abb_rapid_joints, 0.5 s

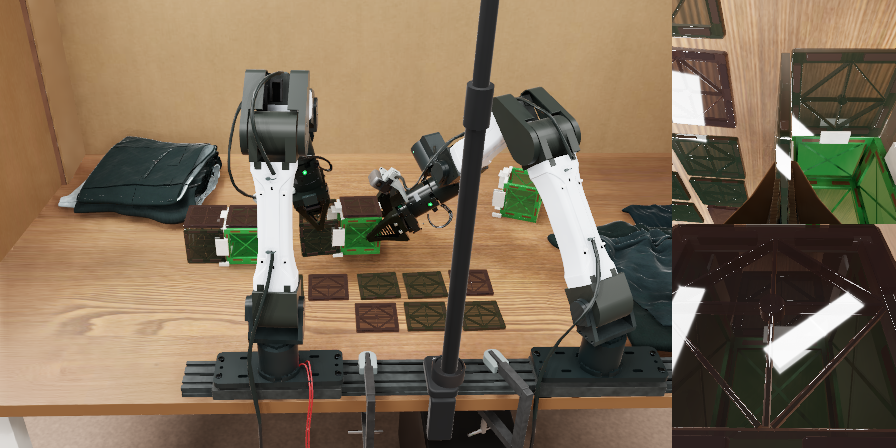R joints 27 131 82 -10 -55 -52, 378 89 50, -9 86 -50, 100 9 -3, 78. L joints -5 107 77 -61 14 -99, 330 188 89, -3 -24 -97, 100 8 -5, 6. Camera -862 171 862, 84 -1 -54, -1 -100 0
T_ROB_R: MoveAbsJ [27.2,131.4,82.5,-9.9,-54.9,-51.6], vmax, fine, tool0;
T_ROB_R: g_MoveTo 77.6;
T_ROB_L: MoveAbsJ [-4.7,106.5,76.6,-61.0,13.5,-98.9], vmax, fine, tool0;
T_ROB_L: g_MoveTo 5.8;

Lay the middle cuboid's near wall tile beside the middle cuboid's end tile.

T_ROB_R: MoveAbsJ [26.6,131.6,82.4,-9.9,-52.6,-53.2], vmax, fine, tool0;
T_ROB_R: g_MoveTo 66.5;
T_ROB_L: MoveAbsJ [-2.3,104.3,78.1,-62.8,10.1,-96.6], vmax, fine, tool0;
T_ROB_L: g_MoveTo 0.0;
